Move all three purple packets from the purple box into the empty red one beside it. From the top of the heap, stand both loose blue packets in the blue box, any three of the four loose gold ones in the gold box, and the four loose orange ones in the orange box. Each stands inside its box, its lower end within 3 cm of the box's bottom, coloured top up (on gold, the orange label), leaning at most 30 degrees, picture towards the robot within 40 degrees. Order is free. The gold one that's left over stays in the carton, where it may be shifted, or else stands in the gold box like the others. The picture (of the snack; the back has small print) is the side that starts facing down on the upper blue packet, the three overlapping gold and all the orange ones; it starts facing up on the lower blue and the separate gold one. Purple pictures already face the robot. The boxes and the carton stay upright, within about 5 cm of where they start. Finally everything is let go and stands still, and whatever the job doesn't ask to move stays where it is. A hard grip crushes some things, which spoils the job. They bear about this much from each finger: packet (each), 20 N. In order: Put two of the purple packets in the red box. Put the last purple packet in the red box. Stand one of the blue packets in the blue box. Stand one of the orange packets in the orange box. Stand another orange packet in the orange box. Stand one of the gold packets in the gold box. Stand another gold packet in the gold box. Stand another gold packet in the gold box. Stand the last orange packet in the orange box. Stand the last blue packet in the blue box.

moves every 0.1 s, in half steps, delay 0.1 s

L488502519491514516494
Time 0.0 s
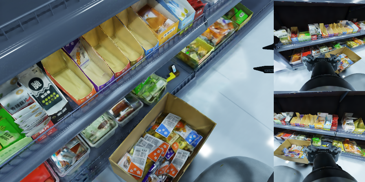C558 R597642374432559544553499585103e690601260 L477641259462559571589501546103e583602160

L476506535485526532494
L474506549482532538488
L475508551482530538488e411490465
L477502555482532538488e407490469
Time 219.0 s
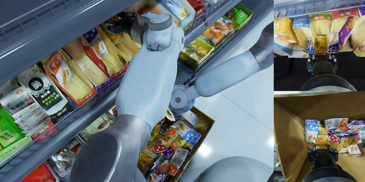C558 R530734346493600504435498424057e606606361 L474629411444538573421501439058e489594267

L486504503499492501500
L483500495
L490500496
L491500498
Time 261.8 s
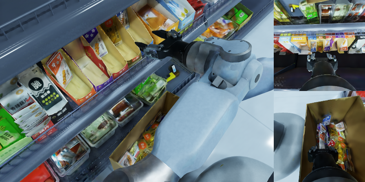C558 R538726315483592465423509563037e629614357 L504620377438537570425501434070e494609255

R503514497
R506514497
R503514497
R504516496
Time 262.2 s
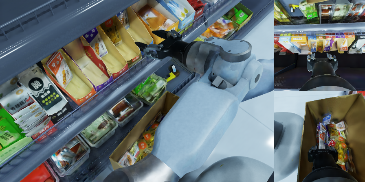C558 R538729315483592465423509563037e629615356 L504620377438537570425501434070e494609255

R503512497
R506506497
R504502498
R504502498
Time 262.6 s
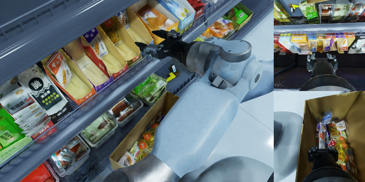C558 R538730315483592465423510563037e628616356 L504620377438537570425501434070e494609255

R504502498
R504502498
R504502498
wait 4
R497498500501500501494
R494496503504500504494
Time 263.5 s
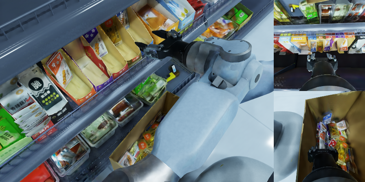C558 R538730315483592465423509563036e628616356 L504620377438537570425501434070e494609255

R493494505504500504488
R494494503504500504488
R493494505504500504491
R490494508503500506500
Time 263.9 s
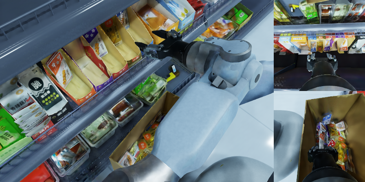C558 R537730315481593468422506563023e630615356 L504620377438537570425501434070e494609255

R490494508
R493496507
R493498507
R495498506
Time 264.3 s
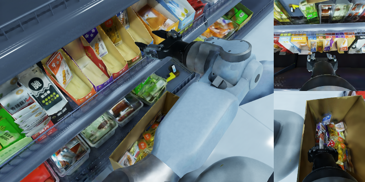C558 R537729316479593468422504563021e630615356 L504620377438537570425501434070e494609255

R495498506
R496498504
R497500503
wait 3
R497498503500500500494
R496496504500500500494
R496496504500500500489
R497498503501502501491
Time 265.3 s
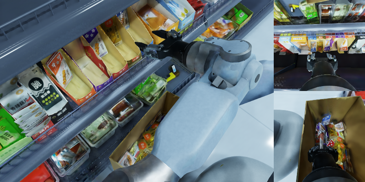C558 R536729316479592468422504563016e630615356 L504620377438537570425501434070e494609255

R497498503501502501493
R501500501501500499495
R508502497
R508504494
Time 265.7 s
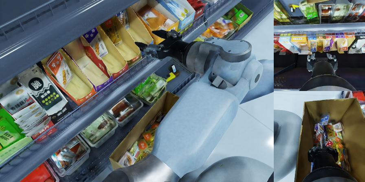C558 R535728317478593470423502563009e630615356 L504620377438537570425501434070e494609255

R507504495
R507504495
R506502497
R504502496
R504488496499500499495
R504474496499500499495
R503478497499500499495
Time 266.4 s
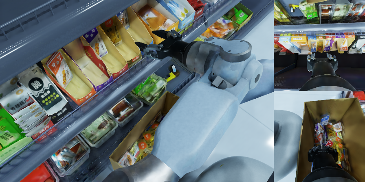C558 R535727317479593470423503563008e630615357 L504620377438537570425501434070e494609255

R499488499499500501495
R494494500
R496496502
R493496502
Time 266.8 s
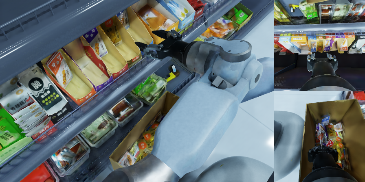C558 R536725317479593469423504563005e631614357 L504620377438537570425501434070e494609255

R493496502500500503504
R494496500
R496496502
R496498502
hold
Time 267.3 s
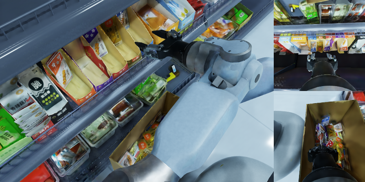C558 R536725317479593469423503563005e632614358 L504620377438537570425501434070e493609253

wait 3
R490466508 L488518495503512481506
R481432515 L477536487507526463506
R469406531495506506500 L456540471505526456505
R469402537488512510500 L463536469505526456500
R478404551478524515500 L477532457505522456500
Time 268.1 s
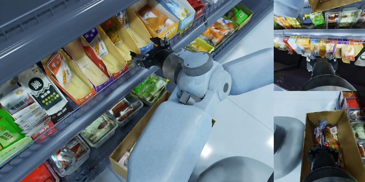C558 R533712320476591467425504565005e634610361 L501627374463547580418523448075e485607236

R477400555469532523500 L484538440501518455500e486484379
R479400559467536524500 L513524417498502463500e506500398
R478400553469536523500e576494482 L528510398497484473500
R472392540469532523500e561500480 L549502390501482472500
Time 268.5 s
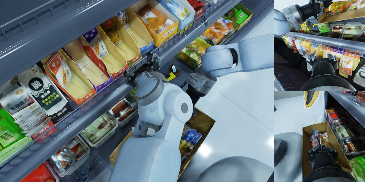C558 R527691331454577456440509580005e648605362 L500633361482554582425546453076e483603213

R473392530468530520500 L539502386504484469500
R472388515470528518500 L513512388507490460500
R469386504470526518500 L499518394509498451500
R480396498465528517500 L483516433504498471500
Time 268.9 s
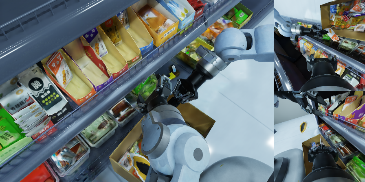C558 R521668337434559453457521587005e659605358 L507634340491555583444566451076e486599193

R490408502463532517500 L487508475500498494500
R505432513464534516500 L503498500
R511446521464536516500
R512476514479522508500
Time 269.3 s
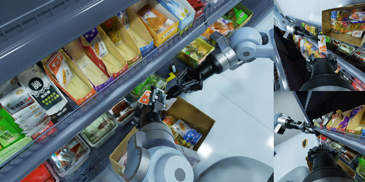C558 R519650339417537458474540588005e668605353 L505635334495555584449571451076e486592183

R508498500494506500500
hold
hold
hold
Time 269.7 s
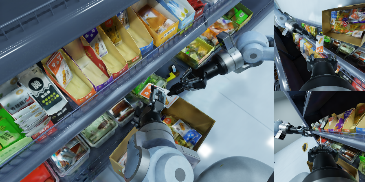C558 R520648340414533462478545587005e672605349 L505635334495555584449571451076e486592183

hold
L502508515499500501500
L508516529499502504500
L508514524
L502516518
L498516520497500503500
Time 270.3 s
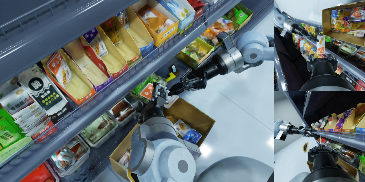C558 R520648340414533462478545587005e672605349 L506637338494555584448570451076e487597187

L501516520
L501510511
L498510509
L496510510
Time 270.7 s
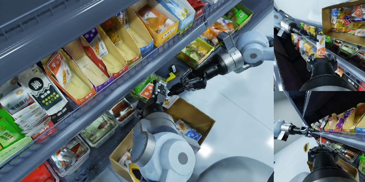C558 R520648340414533462478545587005e672605349 L506639341494555583447569450076e487600191

L498510511
L499510510
L499510510
L498510509
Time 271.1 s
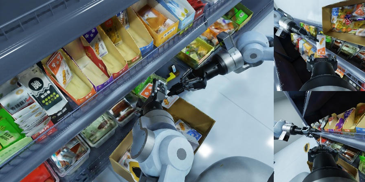C558 R520648340414533462478545587005e672605349 L506640343494555583447569450076e487601193

L496508504
L499506501
hold
hold
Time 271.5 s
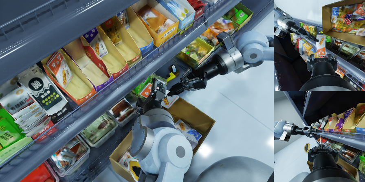C558 R520648340414533462479545587005e672605349 L506641344494555583447569450076e487602194

hold
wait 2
L500500500500502500494
L500500500500502500494
L497500500500500500488
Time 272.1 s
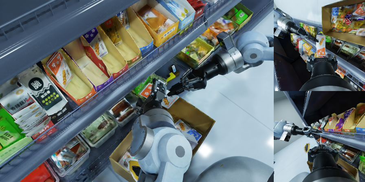C558 R520648340414533462479545587005e672605349 L506641344494555583447569450073e487602194

L497500500500500500488
L499500499500500500488
L499500499500500500488
L500500500500500500492
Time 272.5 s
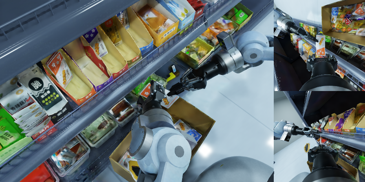C558 R520648340414533462479545587005e672605349 L506641344494556583447569450059e487602194

L501498501500500500495
L501498501500500500495
L501498501500500500495
L501500501500500500505
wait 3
R499500499500498500517
R499500499500498500517
R500498500500500500513
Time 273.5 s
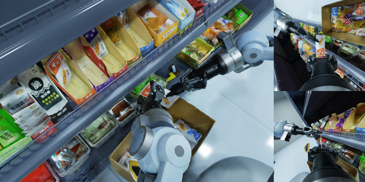C558 R520648340414533461478545587013e672605350 L506641344494556583447568450057e487602194

R499498501
hold
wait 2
R526490513
R554480524
